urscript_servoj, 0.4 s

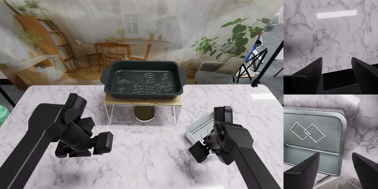R joints -11 79 55 -44 -1 135, 304 -277 105, 36 -6 -93, -52 82 -25, 48. L joints -5 80 76 -84 15 -5, 225 157 183, 1 -26 -97, 0 -97 26, 43. Camera 12 -13 721, 68 1 -73, 1 -100 -1
servoj([-0.1886, 1.3841, 0.9524, -0.7597, -0.0137, 2.3536]) # right
rq_move(114) # right
servoj([-0.0872, 1.4027, 1.3192, -1.4607, 0.2628, -0.0951]) # left
rq_move(126) # left

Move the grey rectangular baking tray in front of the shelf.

servoj([-0.1690, 1.4555, 0.8610, -0.6280, 0.0218, 2.3798]) # right
rq_move(115) # right
servoj([-0.0868, 1.4038, 1.3189, -1.4612, 0.2630, -0.0951]) # left
rq_move(123) # left
